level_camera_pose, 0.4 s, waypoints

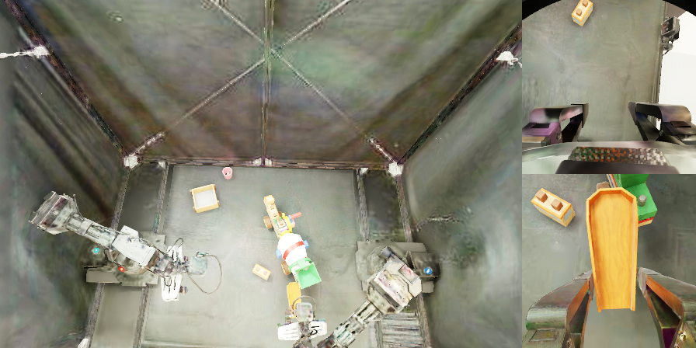R 134 1136 52, -8 71 70, 99 1 10, 39. L -217 1014 124, 27 95 -13, 5 -15 -99, 51. Camera 1244, 1 90 44, 100 -2 0
R533784263492571570599501510039 L446754281527595487505485401051

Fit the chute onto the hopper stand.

R536784266492571570599501510000 L446754281527595487505485401052
